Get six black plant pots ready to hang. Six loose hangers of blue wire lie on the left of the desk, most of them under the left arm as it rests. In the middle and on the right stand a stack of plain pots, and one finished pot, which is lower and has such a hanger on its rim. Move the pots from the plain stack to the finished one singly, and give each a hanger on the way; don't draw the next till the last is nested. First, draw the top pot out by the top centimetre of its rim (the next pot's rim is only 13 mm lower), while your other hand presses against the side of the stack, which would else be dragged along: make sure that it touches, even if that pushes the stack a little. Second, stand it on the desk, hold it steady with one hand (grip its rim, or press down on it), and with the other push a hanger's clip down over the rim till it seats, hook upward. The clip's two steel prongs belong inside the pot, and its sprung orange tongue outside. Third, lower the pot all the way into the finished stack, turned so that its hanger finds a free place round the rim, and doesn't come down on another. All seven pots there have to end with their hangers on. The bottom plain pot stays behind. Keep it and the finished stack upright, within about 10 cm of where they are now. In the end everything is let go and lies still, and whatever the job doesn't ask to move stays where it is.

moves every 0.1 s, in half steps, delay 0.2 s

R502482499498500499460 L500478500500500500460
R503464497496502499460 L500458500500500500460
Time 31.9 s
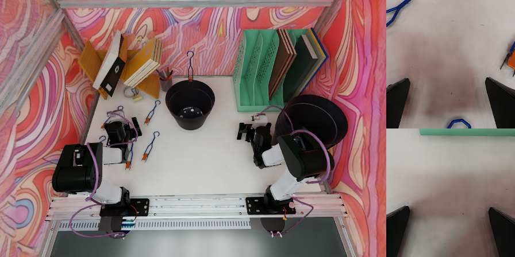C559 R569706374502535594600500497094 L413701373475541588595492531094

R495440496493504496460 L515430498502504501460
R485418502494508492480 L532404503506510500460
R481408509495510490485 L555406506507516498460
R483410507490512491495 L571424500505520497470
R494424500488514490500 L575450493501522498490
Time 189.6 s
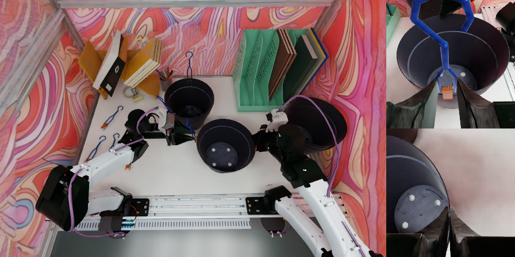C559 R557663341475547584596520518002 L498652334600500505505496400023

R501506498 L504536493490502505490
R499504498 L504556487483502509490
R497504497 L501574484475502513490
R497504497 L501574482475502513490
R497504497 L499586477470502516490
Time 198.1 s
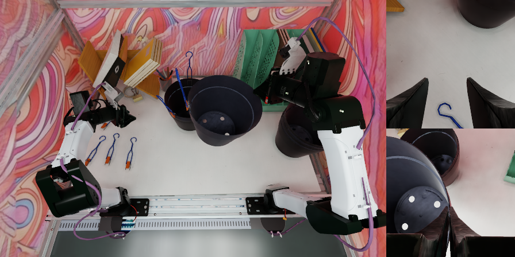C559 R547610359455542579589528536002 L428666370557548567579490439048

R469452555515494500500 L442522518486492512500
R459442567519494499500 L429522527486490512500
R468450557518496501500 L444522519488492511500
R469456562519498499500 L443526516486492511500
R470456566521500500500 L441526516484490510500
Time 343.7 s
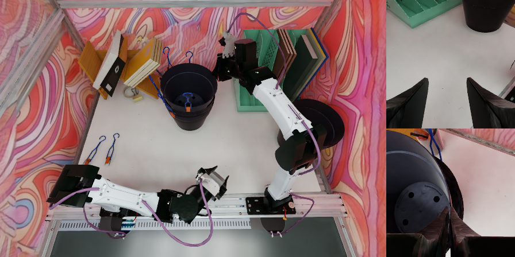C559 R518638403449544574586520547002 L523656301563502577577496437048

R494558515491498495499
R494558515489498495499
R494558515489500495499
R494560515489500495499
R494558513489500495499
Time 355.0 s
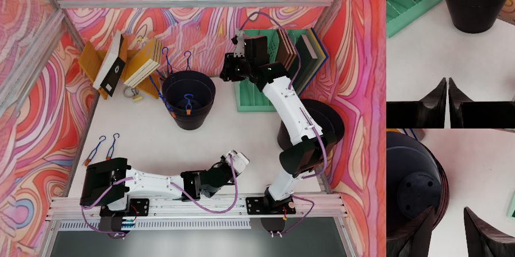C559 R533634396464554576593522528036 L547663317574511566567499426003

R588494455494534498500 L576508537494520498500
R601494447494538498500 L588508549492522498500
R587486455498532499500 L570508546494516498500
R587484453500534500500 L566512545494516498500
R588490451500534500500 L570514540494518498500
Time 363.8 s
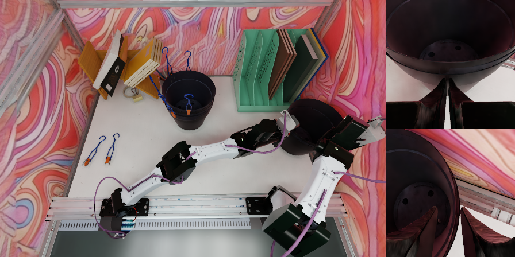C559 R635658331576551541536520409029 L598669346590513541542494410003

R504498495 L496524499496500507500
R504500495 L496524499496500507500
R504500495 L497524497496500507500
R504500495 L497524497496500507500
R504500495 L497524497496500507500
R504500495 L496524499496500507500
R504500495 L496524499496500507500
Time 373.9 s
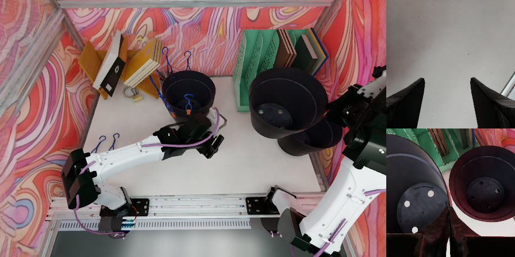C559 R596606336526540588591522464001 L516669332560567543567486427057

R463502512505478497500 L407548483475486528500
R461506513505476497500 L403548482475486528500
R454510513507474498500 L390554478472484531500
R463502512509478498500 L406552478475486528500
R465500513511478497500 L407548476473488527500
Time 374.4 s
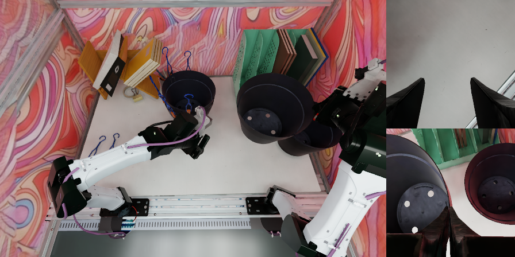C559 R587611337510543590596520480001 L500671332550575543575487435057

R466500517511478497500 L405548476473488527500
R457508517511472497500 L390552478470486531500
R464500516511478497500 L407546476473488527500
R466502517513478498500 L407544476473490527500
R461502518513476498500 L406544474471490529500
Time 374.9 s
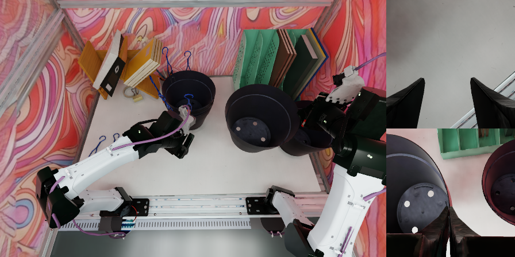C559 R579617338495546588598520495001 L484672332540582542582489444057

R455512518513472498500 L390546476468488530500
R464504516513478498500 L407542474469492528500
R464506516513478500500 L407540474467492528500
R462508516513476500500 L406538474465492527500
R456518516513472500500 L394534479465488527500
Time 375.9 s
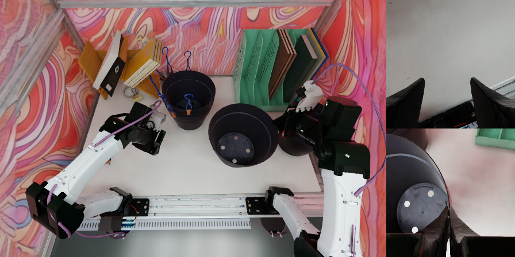C559 R565632339468549581595519526001 L453677333517593532593496462057

R468512516512482502500 L427514493464494516500
R470514516514484502500 L425512492462494516500
R466526515511482503500 L411510498460490515500
R471516514511486503500 L425510494464490514500
R475514515513488504500 L427512493463492512500
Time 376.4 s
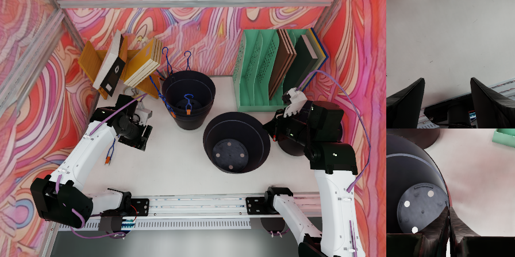C559 R559642339458551575590519538001 L437677337506597524596500473057

R478512517513490504500 L423514492461492511500
R479520515513490504500 L408514500459488511500
R481512515511492503500 L422514496464490510500
R485510516511494503500 L428518491462492508500
R487508515511494503500 L428520491462494508500
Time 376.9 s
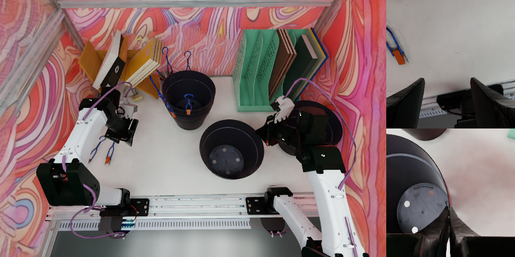C559 R555650339452552571587519545001 L422678342499599514599503484057

R487514515511496505500 L415522498461490505500
R490508514511496505500 L429524491463490504500
R490506512511498505500 L433532488463492504500
R494504513511500503500 L437538487464492502500
R494506513510500503500 L436540491466492500500
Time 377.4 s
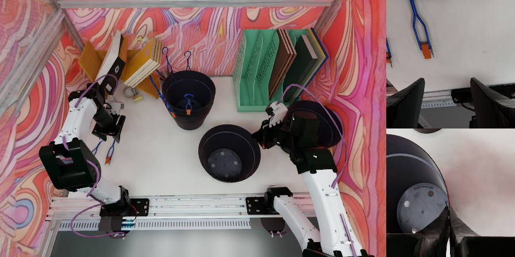C559 R554657339450552569586520547001 L408680345494600505599506491057

R495504511508500502500 L442550491467492499500
R496500513510502503500 L456552487471494500500
R498496514509502505500 L470550489475498499500
R498494514509502505500 L476546491478498498500
R498488514509502505500 L483538489480498498500
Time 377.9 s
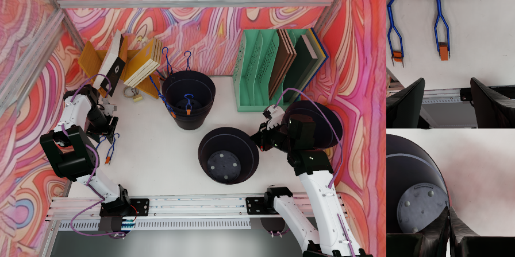C559 R554661338449552568585520548001 L399687347493600497600506496057

R496486513510502503500 L489538482478500496500
R496484513510502503500 L494538479478500496500
R496484513509502505500 L496540478478500496500
R498484514509502505500 L497546474476500495500
R498484512509502505500 L499550468475500494500
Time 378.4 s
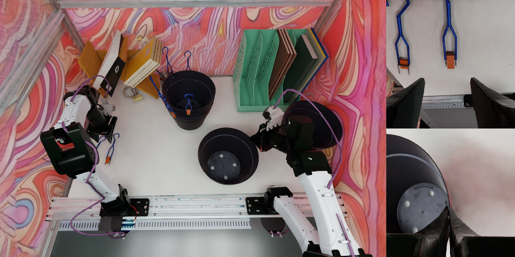C559 R554661338449552569585520548001 L396689349492600499600508497057

R498484512507502504500 L500552466473500494500
R497486511507502504500 L500546466473498494500
R497486511507502504500 L500540466475498494500
R497484511507502504500 L500534465475498494500
R498484512507502504500 L501532463475500494500
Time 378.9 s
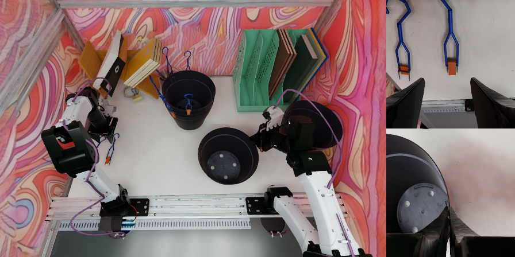C559 R554661338449552569585519548001 L396692350492600499600508497057

R498484512507502504500 L503530463475500494500
R498486512507502504500 L503530463475500494500
R497486511507502504500 L503530463475500494500
R497486511507502504500 L503528463475498494500
R497486511507502504500 L503528463473498494500
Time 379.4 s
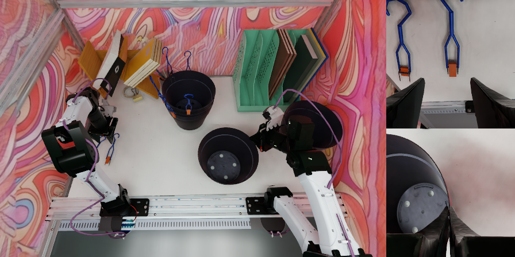C559 R554661338449552569585519548001 L396693350492600499600508497057

R497486511507502504500 L503528463473500494500
R498484512507502504500 L503528463473500494500
R499486510507502504500 L503528463473500492500
R499488510507502504500 L503528463473498492500
R497488510505502504500 L503528463473498492500
R498488508505502504500 L505528464473500494500
R498488508505502504500 L505528464473500494500
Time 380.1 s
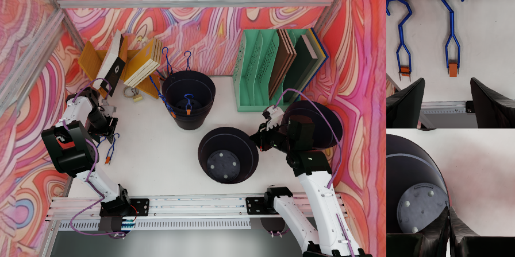C559 R554661339449551569585519549001 L396693350492600499600508497057

R498488508505502504500 L505528464473500494500
R498488508505502504500 L505528464473500492500
R498488508505502504500 L505528464473500492500
R498490508505504504500 L505528464473500492500
R498488508505502504500 L505528464473500492500
R500490508505504504500 L505528464473500494500
R500492506 L506524466476500495500
R500494506 L504514472480500496500
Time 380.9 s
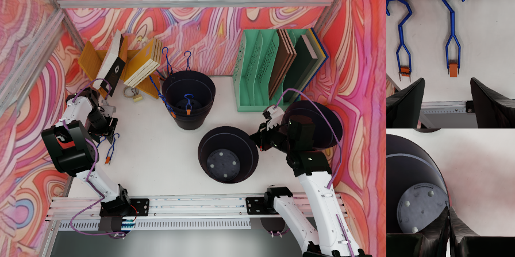C559 R554660339449550570585518549001 L395695349493600496600507497057

R501494504 L505504476487500496500
R501496504 L505504476487500496500
R499494504 L504504478489500497500
R499496504 L504504478489500497500
R501498504 L504516472480498496500
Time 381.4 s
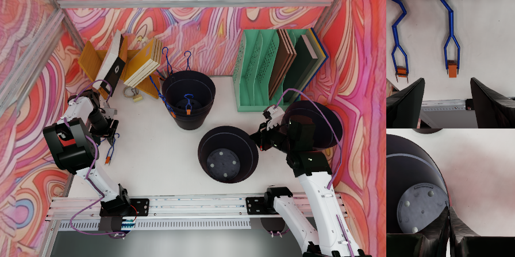C559 R554660339449550570585518549001 L396696348493600493600507496057

R500504506 L506526466473496498500
R500506506 L506538460467496499500
R498506506 L507542456465494500500
R500504506 L508542459467494499500
R501502504 L510538461471494500500
R499504504 L510538466477494499500
R499506504 L511536470482494499500
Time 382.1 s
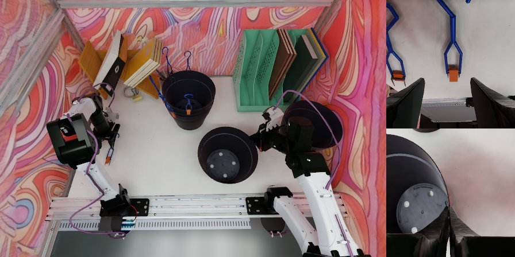C559 R554662339449549570585518549001 L395703346493598482600506496057

R499506504 L509528476485494500500
R499506502 L507526483487496500500
R499508502 L507526483489496501500
R499506502 L508524481490496499500
R499508502 L508522479488496498500
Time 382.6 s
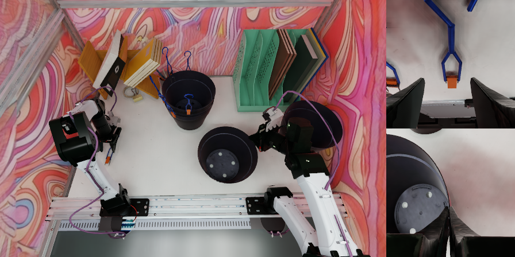C559 R554662340449548571585518549001 L395707344493597479600506497057

R500508500 L508522481488496498500
R500508500 L508524486490496499500
R500508500 L508526486490496499500
R500508500 L511522484490496499500
R500508500 L511518484490496499500
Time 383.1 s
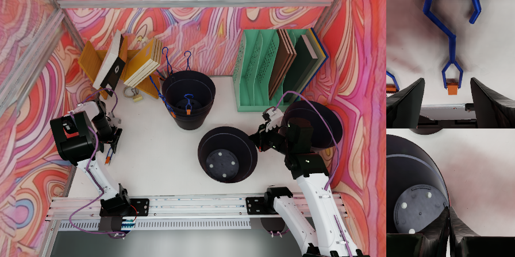C559 R554662340449548571585517549001 L395709344493598479600506497057

R500508500 L510514482488496498500
R500508500 L510512480488496498500
R500506500 L510510480488496498500
R501504498 L510510480488496498500
L510510480488496498500
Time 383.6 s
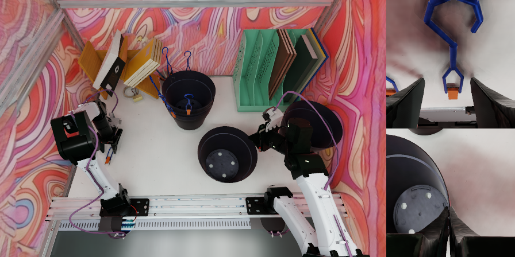C559 R554663340449548572585518549001 L395710344493598479600506497057

L510508480488496498500
L510510480488496498500
L510510480488496498500
L510510480488496498500
L510508480488496498500
L510508480488496498500
L508508479488496498500
L508508479488496498500
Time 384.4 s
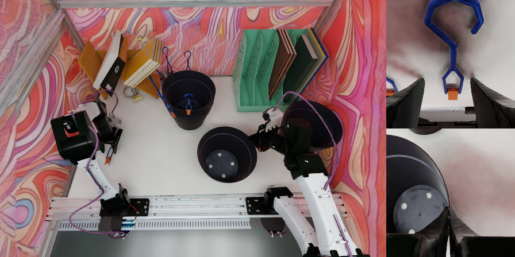C559 R554663340449548572586519548001 L395711344493598479600506497057

L508508479488496498500
L508508479488498498500
L506504485492498498460
L503502490494498498460
L501500496498500499460
L501500496498500499477
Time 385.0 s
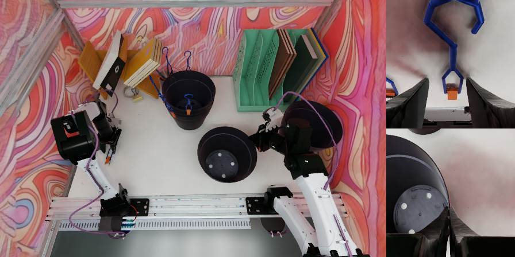C559 R554663340450548572586519548001 L395710344493598479600506498023

L503500497498500499478
L503500497498500499478
L503500497
L503500497
L503500497
L503500497
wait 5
R499496502
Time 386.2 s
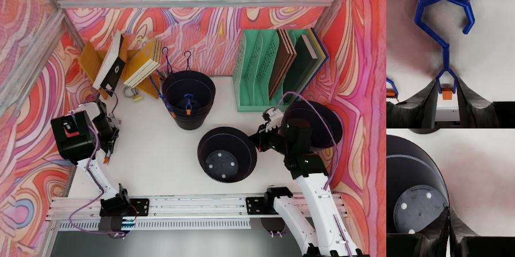C559 R554664340450549571586520547001 L395711344493598479600506498023

R499494504
R498494506
R499494504
R498494506
R498494506
R499494504
R499494504
R500494506
R500494506
R500494506
R498494506
R500494506
R499494504 L503478497
R499496502502500501500 L503456497
R499498502 L514428496504504493490
L522406504514506489490
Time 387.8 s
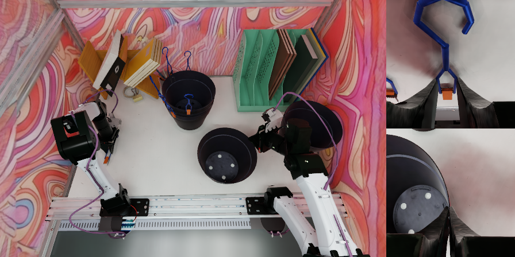C559 R554664339450550571586520547001 L396710343494597476600506498023

R500498500 L516412515519506491490
L531406522531512488490
R498500499500500500500 L548412523537518482490
L546428520534518483490
L559428518540522478490
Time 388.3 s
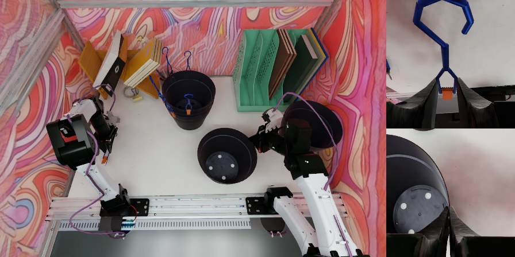C559 R554664339450550571586520547001 L399698341499598480600501497023

L569434512543524475490
R501498504 L560452509533522479490
R501498504 L567448512538524476490
R501498504 L573446515543524475490
R501498504 L584442513548528471490
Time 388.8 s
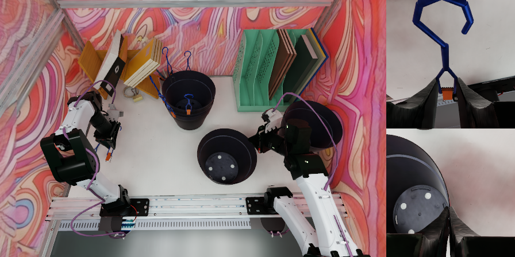C559 R553664339449550570586520548001 L409687341507600498599492487023

R501498504 L592434515555530470490
R501498504 L593432517560530468490
R501498504 L595436518558530467490
R501498504 L594440520558530465490
R501498504 L595438524558530465490
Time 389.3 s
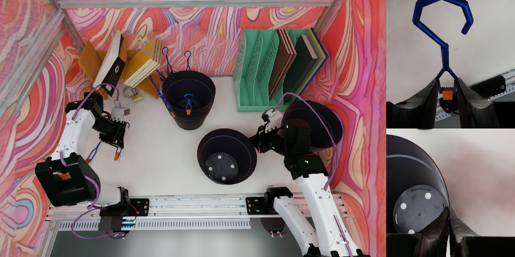C559 R553664339449550570586520548001 L424678337523596517594482472023

R501498504 L595436524560532466490
R501498504 L596432522560532466490
R501498504 L596428522561532464490
R501498504 L596426520561532464490
R501498504 L595424518560530461490
